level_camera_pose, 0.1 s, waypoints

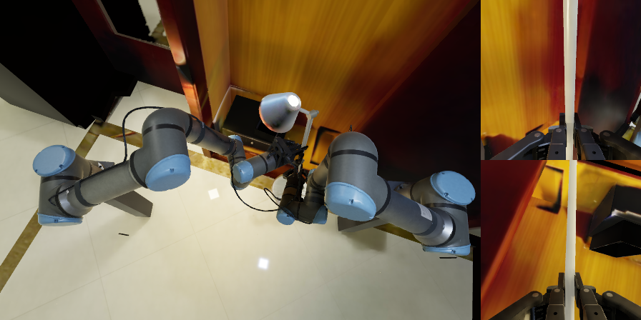R 301 1152 423, 35 41 84, -93 30 24, 14. L 272 944 434, 85 25 46, 49 -8 -87, 10. Camera 1545, 1 93 37, 100 -1 0
R575788356535541584407530524014 L568736359585525546549492413010

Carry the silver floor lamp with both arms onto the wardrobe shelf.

R577785362537541583408530526000 L570732365584525548551492414000
